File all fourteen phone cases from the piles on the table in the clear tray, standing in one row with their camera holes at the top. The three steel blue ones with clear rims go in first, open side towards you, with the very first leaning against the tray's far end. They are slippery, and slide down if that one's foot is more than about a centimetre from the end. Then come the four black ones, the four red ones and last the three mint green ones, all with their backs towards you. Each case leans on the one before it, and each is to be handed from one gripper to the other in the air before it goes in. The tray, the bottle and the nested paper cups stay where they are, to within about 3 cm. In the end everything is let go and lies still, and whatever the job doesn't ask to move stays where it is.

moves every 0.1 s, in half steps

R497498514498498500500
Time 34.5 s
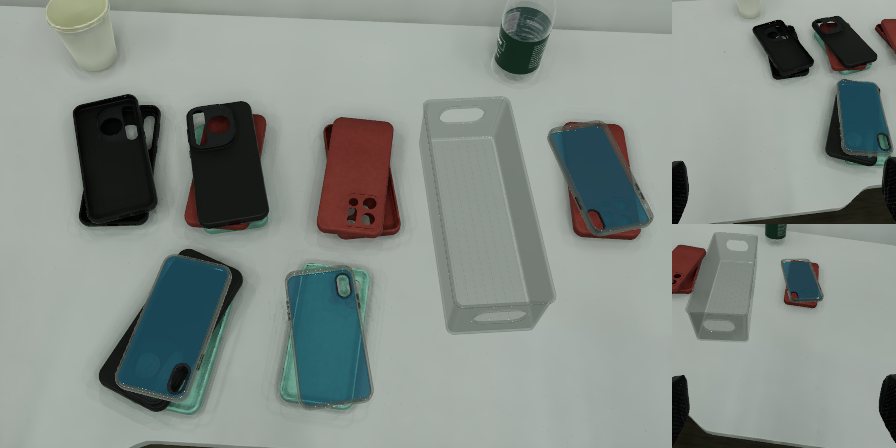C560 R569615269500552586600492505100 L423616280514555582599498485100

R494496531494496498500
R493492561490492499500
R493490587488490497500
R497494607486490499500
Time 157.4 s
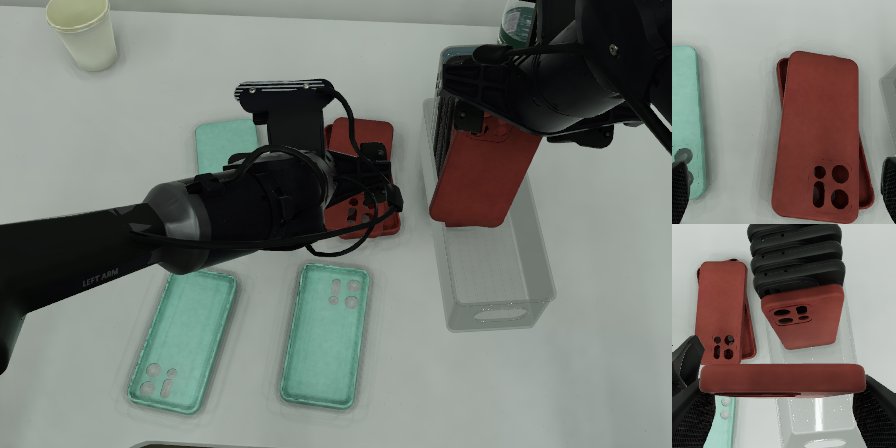C560 R538617345492590542599511496072 L498648354510576565599489498098

R526504550504470472490 L506526503512528527500
R520500528503484482490 L502522500507516517500
R515498515501494490490 L498518498503508510500
R513496507 L496518498501504508500
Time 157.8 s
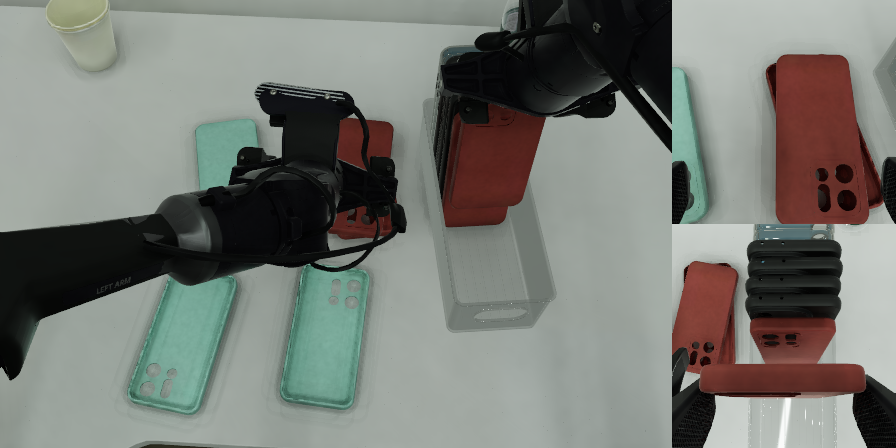C560 R540618349495591542600502507072 L499649354510573567599497488098

R512494505 L494516498498502506500
R512494505 L494516498498502506500
R510494503 L494514498
R510496503 L494512498
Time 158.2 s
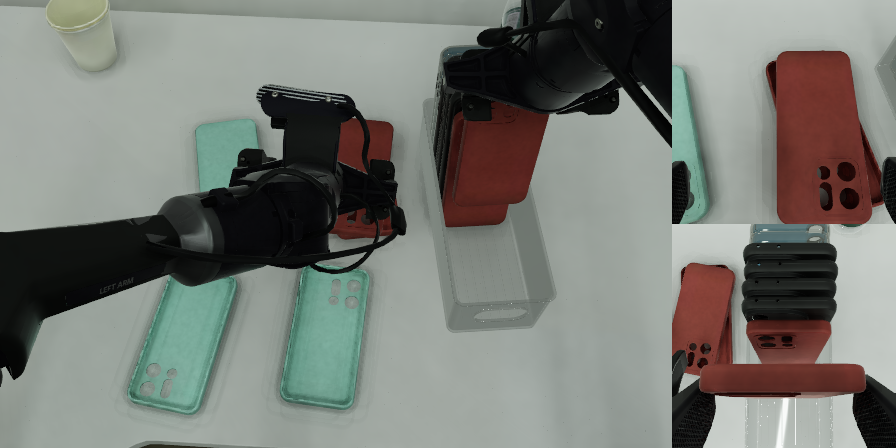C560 R541617349496590542600501506072 L499650354510574567599498488098

R506498502 L494510498
R504500502 L496506500
hold
hold
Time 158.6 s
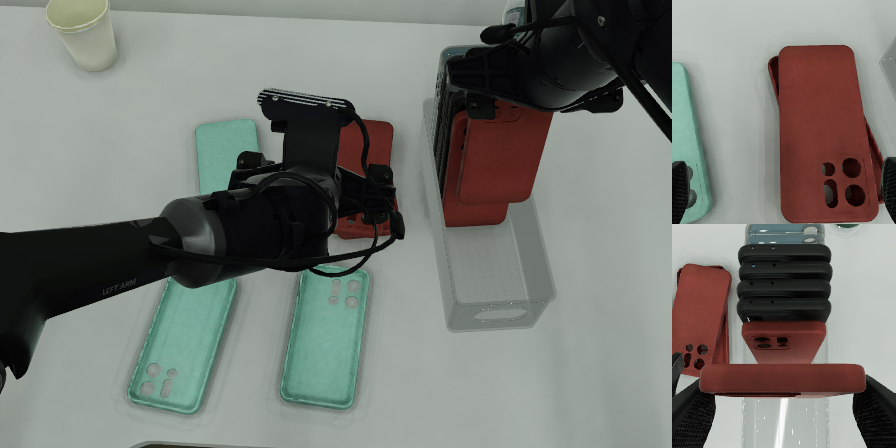C560 R541617350497591542600501506072 L498651354509574567599499487098

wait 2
R498516502 L505502510
R498532502 L510504519
R498556504 L521508538
R497574506 L528510554
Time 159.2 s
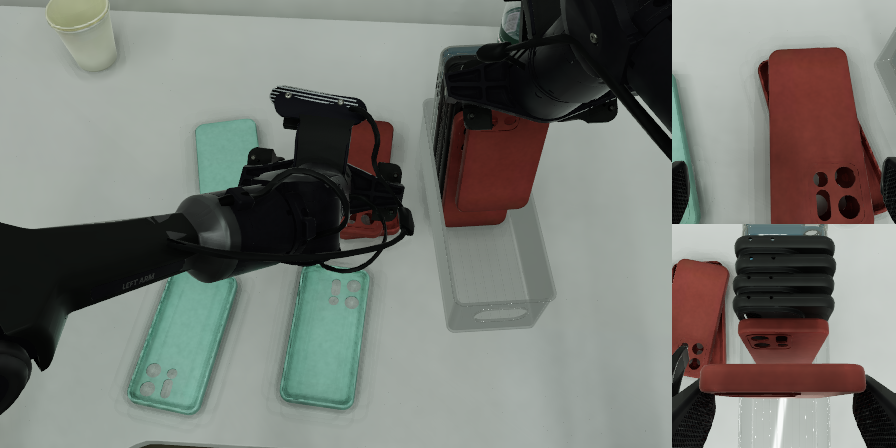C560 R541622350497591542600500507072 L502653357510574567599500485098

R497578506 L529518566
R497574508 L530524570
R498548506 L518516549
R498538506 L513518541
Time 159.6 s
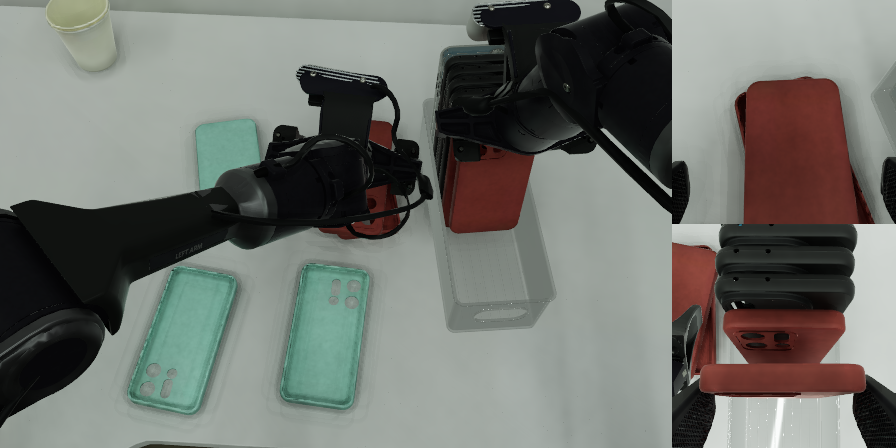C560 R541632350497591542600500507072 L506657367510574567599500485098

R499534508 L509518539
R498532506 L509518535
R498530506 L502520528
R498526506 L500520520
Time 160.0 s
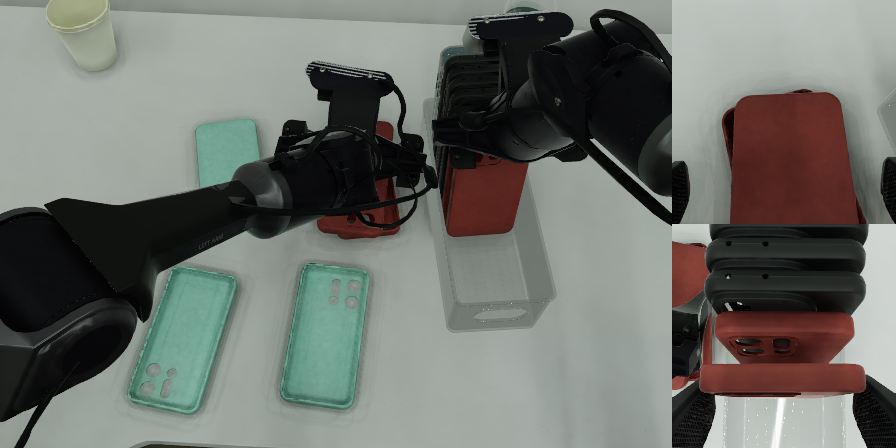C560 R541637352497591542600500507072 L508662371510574566599500485098

R498522506 L499518518
R498516504 L499510514
R498514504498502500490 L499504512
R500512506 L499502512
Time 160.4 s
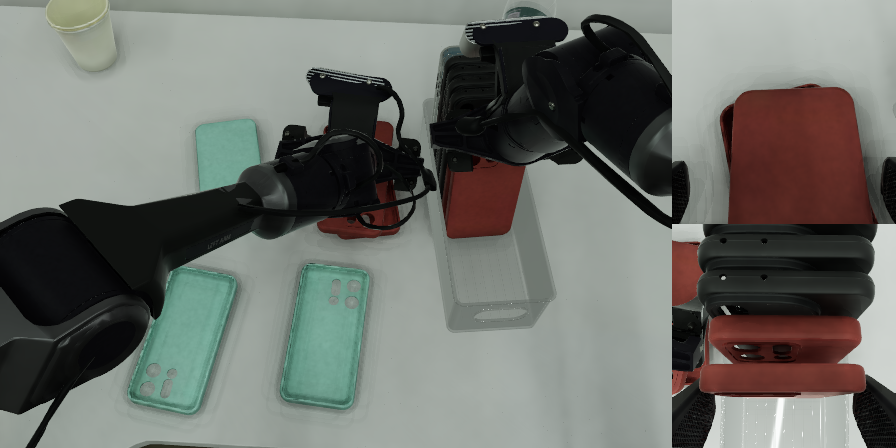C560 R541639352497591542600500507072 L508665373509575566599501486098

R501512508 L499504514
R500504506 L499502512
R498502506498500502490 L501502512504498496500
R498502506 L503502514503498494500
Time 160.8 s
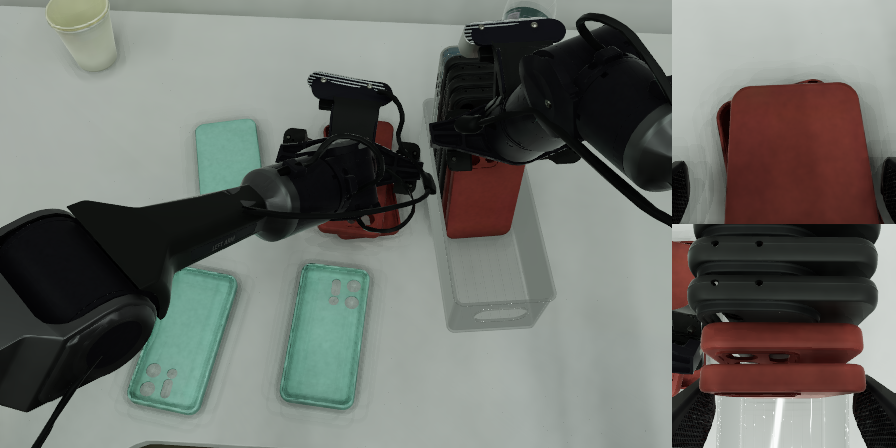C560 R541640354497591541600500507072 L508667373509575566599501486098

R498502504 L503500512503498494500
L501496510
L501494508
R496502498 L500492506
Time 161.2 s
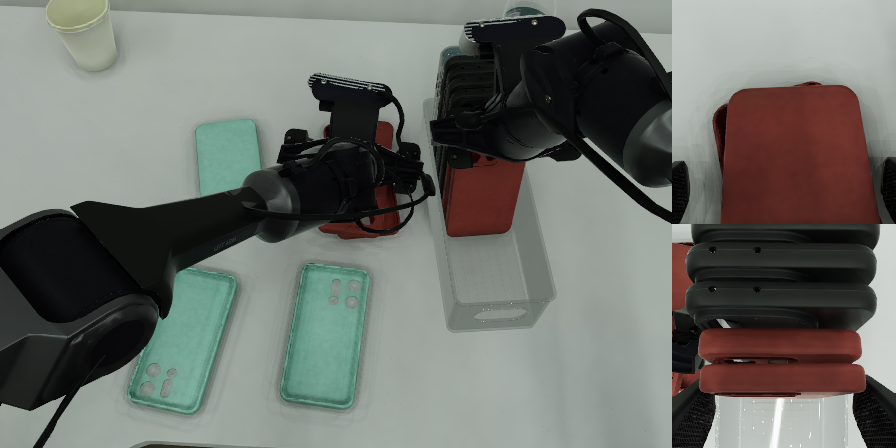C560 R541640354497591541600500507072 L508668374509574566599501486098

R496502498 L500492506
L500494506
L500494506
L502494504
